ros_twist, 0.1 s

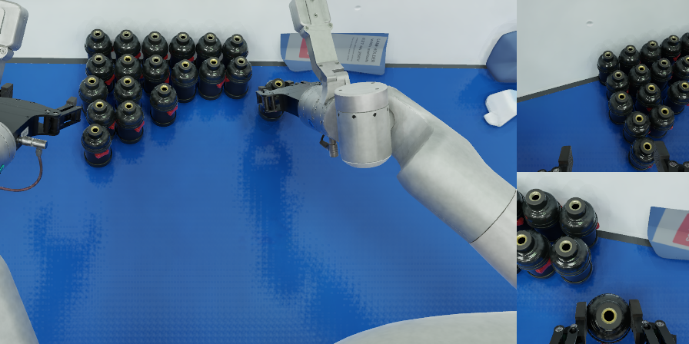R 557 13 76, 68 20 -71, 27 -96 0, 35. L 463 333 177, 78 -20 -59, -24 -97 2, 71. Camera -1 203 857, 47 -17 -87, -8 -99 15

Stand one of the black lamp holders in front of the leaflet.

right_twist: {linear: {x: 0.033, y: -0.215, z: -0.002}, angular: {x: 0.00, y: 0.00, z: 0.00}}
right_gripper: {position: 0.027}
left_twist: {linear: {x: 0.000, y: 0.000, z: 0.000}, angular: {x: 0.00, y: 0.00, z: 0.00}}
left_gripper: {position: 0.071}
